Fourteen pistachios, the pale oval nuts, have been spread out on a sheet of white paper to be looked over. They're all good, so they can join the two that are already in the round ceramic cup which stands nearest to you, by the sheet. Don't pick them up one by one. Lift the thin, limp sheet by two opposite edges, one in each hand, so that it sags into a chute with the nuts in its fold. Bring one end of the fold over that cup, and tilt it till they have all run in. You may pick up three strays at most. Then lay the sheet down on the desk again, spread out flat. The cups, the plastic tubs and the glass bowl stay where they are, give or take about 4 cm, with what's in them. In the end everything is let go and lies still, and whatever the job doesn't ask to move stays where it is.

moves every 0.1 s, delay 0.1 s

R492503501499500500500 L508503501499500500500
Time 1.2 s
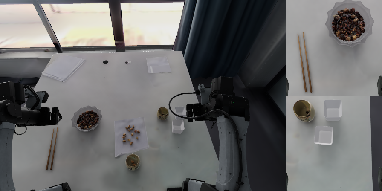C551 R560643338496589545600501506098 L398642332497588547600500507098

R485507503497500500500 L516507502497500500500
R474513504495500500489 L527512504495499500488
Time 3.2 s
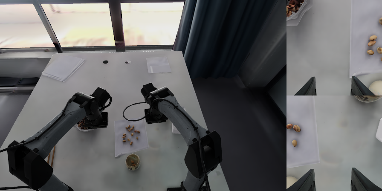C551 R513677346500599512599499512040 L446678339498599511599501511039

R478542498491500500492 L523538501493498498492
R480543497491500500500 L520538499493499498500
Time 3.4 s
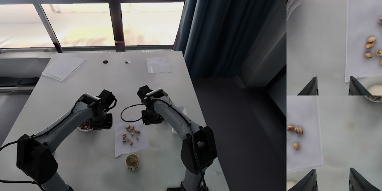C551 R510683346500600509599499512034 L450684340498600507599501512033

R484540497493500500495 L517536498494499499495
R488535496494500500495 L513532498495499499495
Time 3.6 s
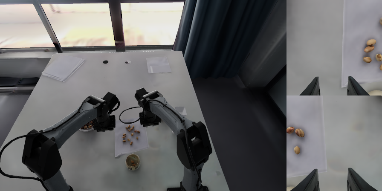C551 R507689347501600505599499513031 L452690340498600504599501513030

R492529495495501500500 L510526498496499499500
R493525495496500500500 L508522498497500499500
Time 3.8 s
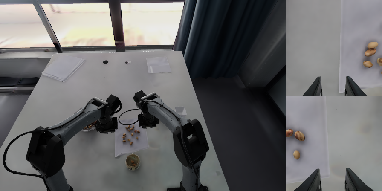C551 R506694347501600503599499513028 L454695340498600502599501514027

R494520495496500500500 L507516498
R495518495497500500500 L506514497
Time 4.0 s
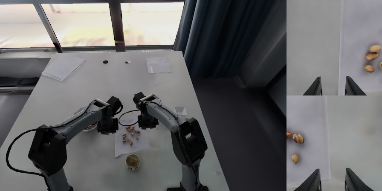C551 R506697347501600501599499513028 L454698340498600501599502514027

R495516496 L506512498
R496516495 L505513498498501499500
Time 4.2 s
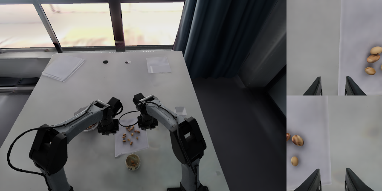C551 R505699347501600501599499513028 L454700340498600501599502514027

R496516494497500500500 L505513498
R496516494497500500500 L505513498
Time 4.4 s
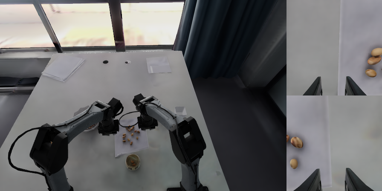C551 R505701347501600501599499513028 L455701340498600501599501514027

R496516495497500500500 L504512498
R496513495 L504509498
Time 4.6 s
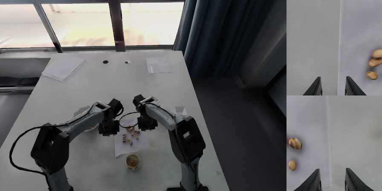C551 R505702347501600501599499513028 L455703340499600500599501514027

R496510495 L504506498
R496508495 L504504499
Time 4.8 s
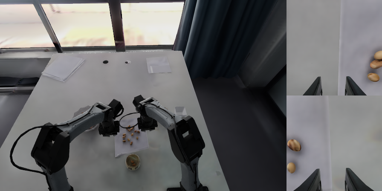C551 R505703347501600500599499513028 L455704340499600500599501514027

R496507495 L504504499
R496507495 L503503499
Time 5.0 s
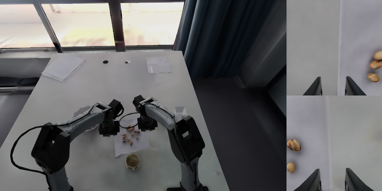C551 R505703347501600500599499513028 L455704340499600500599501514027

R497507495 L502502499
R498506496
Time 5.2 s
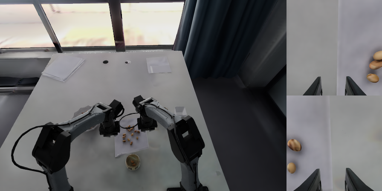C551 R505704346501600500599499513028 L455705340499600499599501514027

R499504498
R499502499
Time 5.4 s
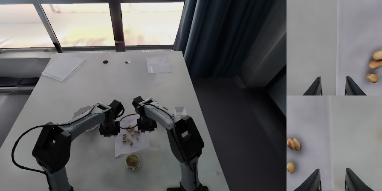C551 R504705346501600499599499513028 L456705340499600499599501514027

hold
hold
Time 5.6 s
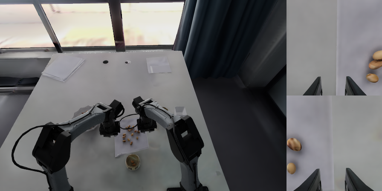C551 R504705346501600498599499513028 L456705340499600499599501514027

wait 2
R499505502 L503506502
R498511504 L505512504
R499516503 L505516504
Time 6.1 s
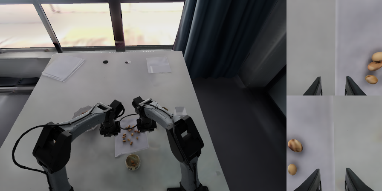C551 R504706346501600499599500513028 L456706340500600500599500513027

R500516501 L503515502
R501513501 L502512501
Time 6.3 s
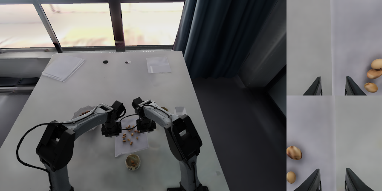C551 R503709347501600499599499513028 L457709341499600499599501513027

R500510501 L501509501
R500506501 L500506501
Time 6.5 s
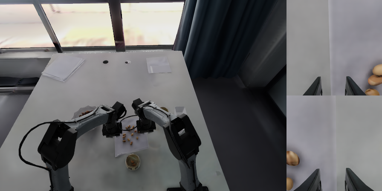C551 R503711347501600499599499513028 L458711341499600499599501513027

R501506500 L500506500
R501507500 L500507500
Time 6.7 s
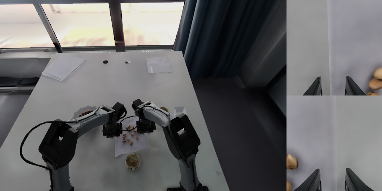C551 R503712347501600499599499513028 L458712342499600499599501513027

R501508500 L499507500
R501507500 L499506499
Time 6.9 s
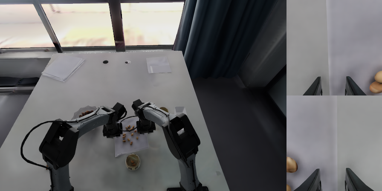C551 R503713347501600499599499513028 L458714342499600499599501513027

R501505500 L499505500
R501503500500500500492 L500503500499500501492
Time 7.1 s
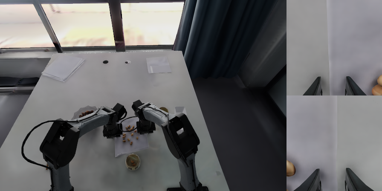C551 R503714347501600499599499513028 L458714341499600499599501513027

R501503500500500500492 L500502500499500501492
R502503499
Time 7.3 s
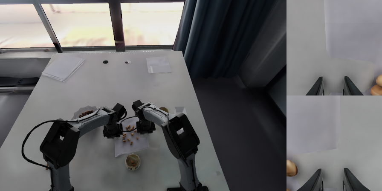C551 R502714347499600498599501513022 L458715341500600499599500513021

R504502500 L498502501
R504502500 L498502501
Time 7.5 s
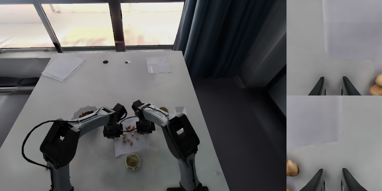C551 R502714347499600498599501513020 L458715341500600499599500513020

R504502500 L498502500
R504502500499500498494 L499501501500499501494
R503502500499500498494 L499501502500499501494
R504502500 L499501502
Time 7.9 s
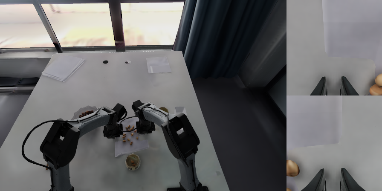C551 R502714347499600498599501513017 L458715341500600499599500513016

R503502500 L499501502
R502502500 L499501502
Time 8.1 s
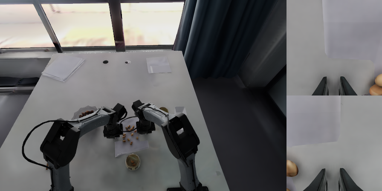C551 R502714347500600499599501513015 L458715341500600499599500514015

R502502500 L498501501
R501502501500500499485 L498501501500500501485
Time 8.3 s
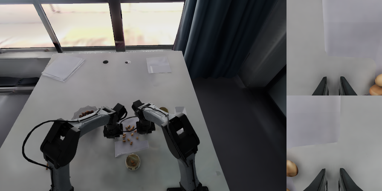C551 R502714347500600499599501513015 L458715341500600499599500514015

R501502501500500499485 L498501501500500501485
R500502500500500500493 L500501501500500500492
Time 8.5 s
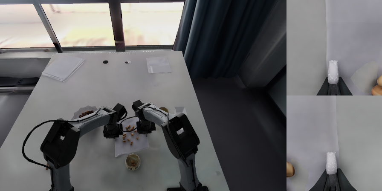C551 R503714347501600499599499512008 L458715341499600499599501514008

R499502499499500501493 L500501501500500499492
R499502499499500501493 L500501501500500499492
R499502499
R499502499
R498502499
R498502499
R498502499
R499502499
R498502499
R498502499
R498502499
R499502499
R498502499
R498502499
R498502499
R499498500 L500498500
R500494500500500500493 L500494500
R499490500 L501490501
R498486501 L502486502
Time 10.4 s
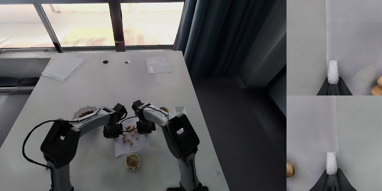C551 R503714347501600498599499512008 L458715341499600498599501514008

R497481502 L503481503
R496476504 L504476504
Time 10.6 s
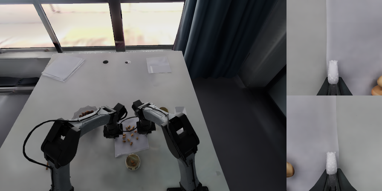C551 R503714346502600497599499512008 L458714341499600497599502514008

R493471506503500503493 L506471506504500497492
R491467506504500505493 L508468507505500496492
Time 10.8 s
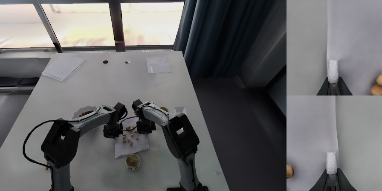C551 R504712346502600495599498512008 L458713340498600495599502514008

R487462506504500508493 L512462507505500493492
R484457505504500511493 L516456508506500489492
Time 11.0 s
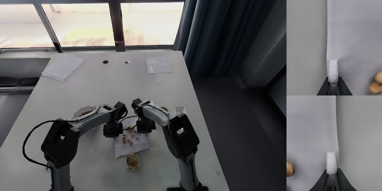C551 R503710346502600494599498512008 L458711340498600494599503513008

R479449506505500517493 L520449509508499483492
R477443504505501521493 L522442508508499479492
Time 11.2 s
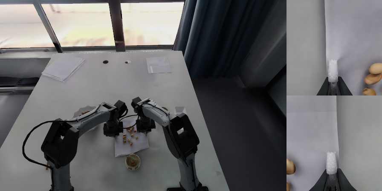C551 R502708346501600493599500512008 L459708340500600494599501514008

R476433502505501525493 L523432508509500475492
R478426502505501527493 L522428507510501473492
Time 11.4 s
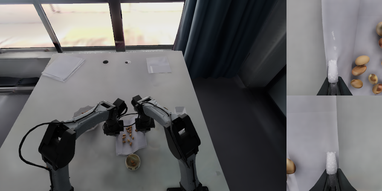C551 R500704345494599492599507511008 L462703341507600495599494514008

R482421500508501523493 L516423504510501478492
R486417497510500519493 L512419500511503483492
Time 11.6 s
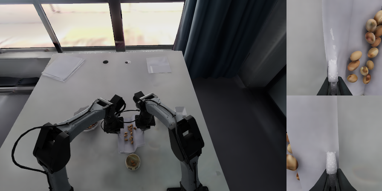C551 R498696345484598491598517509008 L465696341517599498598484514008

R490417490514501514493 L511419495515505488492
R494419484518503512493 L511422489519507490492
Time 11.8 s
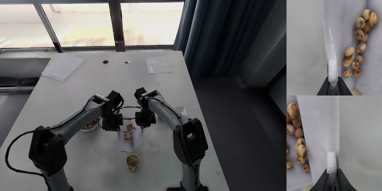C551 R497687344478597493597522509008 L466687341521598500597479514008

R498436478519504509493 L509439484519507493492
R501455475517504507493 L509455481518507494492
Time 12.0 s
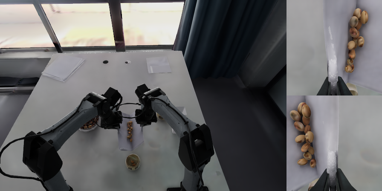C551 R496678342474596500596526509008 L468679340525597506596475510008

R504473476513505504493 L503470480514505497492
R505482481510505502493 L499481482511503498492
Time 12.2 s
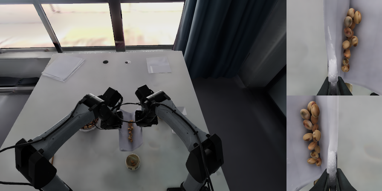C551 R496673338471595508595528510008 L470673337527596511596472504008

R503483486509504502493 L498484487509501499492
R503483489509503503493 L497486489509500498492
